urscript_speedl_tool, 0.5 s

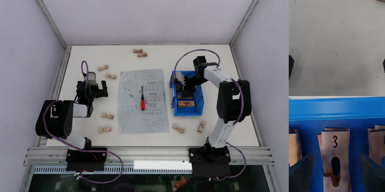R 199 893 508, -62 79 2, 1 -1 100, 47. L -281 901 554, 7 38 92, 100 -4 -6, 87. Camera 948, -1 88 48, 100 2 0

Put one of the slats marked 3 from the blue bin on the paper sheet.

speedl(in_tool([0.001, -0.001, 0.001, 0.00, 0.00, 0.00]), a=5) # right
rq_move(122) # right
speedl(in_tool([0.000, 0.000, 0.000, 0.00, 0.00, 0.00]), a=5) # left
rq_move(1) # left
